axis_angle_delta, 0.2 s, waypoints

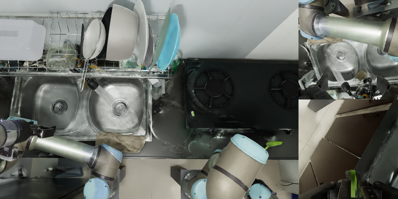R 79 -523 26, 53 10 -84, 71 50 50, 10. L 265 411 458, 22 -17 -96, 21 97 -13, 87. Camera 179 29 1295, 23 -1 -97, 1 -100 2

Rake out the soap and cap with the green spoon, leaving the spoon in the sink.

right position: -1.2 -3.0 3.2; rotation: -0.86 -0.36 0.36 27.2; gripper: 0.0
left position: 0.0 0.0 0.0; rotation: -0.73 -0.61 0.30 0.3
